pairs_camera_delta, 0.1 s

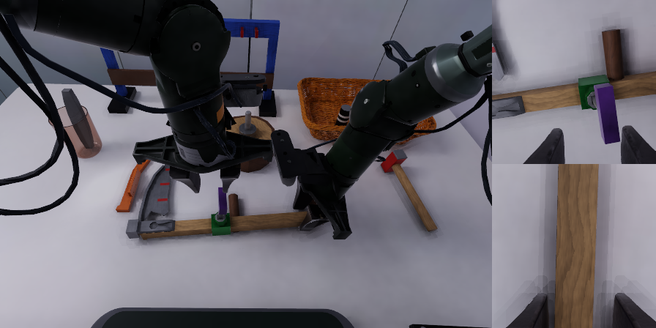R 103 91 479, -29 68 67, -14 -72 68, 37. L -50 26 382, 1 58 81, 100 -1 0, 34. Camera 439, 3 -65 -76

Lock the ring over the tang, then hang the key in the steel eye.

R: rotation rx=+0.0 ry=+0.0 rz=-0.1 grip=+1 | L: position x=+9 y=+3 z=+3 rotation rx=-1.3 ry=-5.5 rz=-4.1 grip=-1
